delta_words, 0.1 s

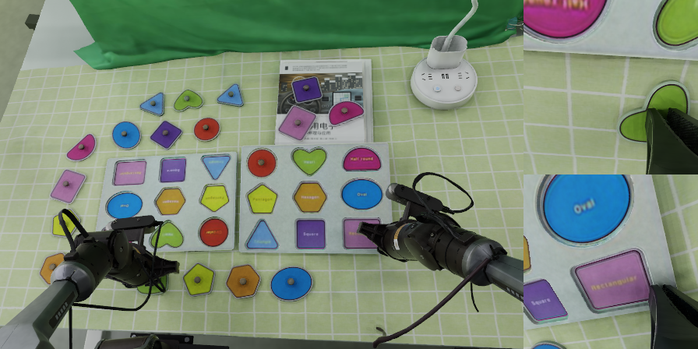R 138 815 217, -15 96 25, 91 23 -35, 5. L -316 820 166, 0 100 1, 100 0 4, 12. Camera 837, -11 90 41, 99 12 0

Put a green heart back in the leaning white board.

R right 3 down 8 near 3 tipnear 1 tipright 1 close 1 L right 1 up 5 near 4 tipnear 1 close 8
